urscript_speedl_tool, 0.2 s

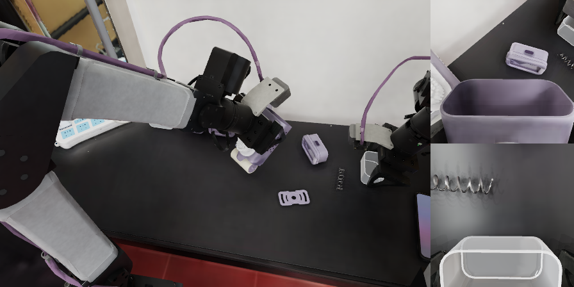R 315 538 373, -31 95 9, 31 1 95, 88. L 81 434 416, 65 66 37, 51 -2 -86, 72. Camera 562, -6 75 65, 100 8 0

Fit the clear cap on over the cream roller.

speedl(in_tool([0.004, 0.001, -0.014, 0.00, 0.00, 0.00]), a=5) # right
rq_move(0) # right
speedl(in_tool([0.000, 0.000, 0.000, 0.00, 0.00, 0.00]), a=5) # left
rq_move(167) # left
